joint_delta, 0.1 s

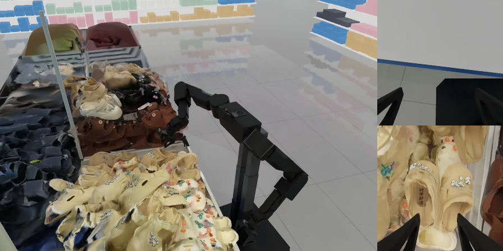R joints -73 73 104 -136 -79 -66 43, 439 -341 1043, 44 -14 -89, 2 -99 16, 51. L joints -43 -9 5 87 9 -6 2, 206 280 713, 71 -1 -70, -1 -100 0, 99. Torso joints 20. Base. Camera 903 1135 2191, -33 -77 -55, -92 40 0

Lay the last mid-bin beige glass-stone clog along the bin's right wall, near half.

R478517483480511503551501 L500500500500500500500499 B500500500
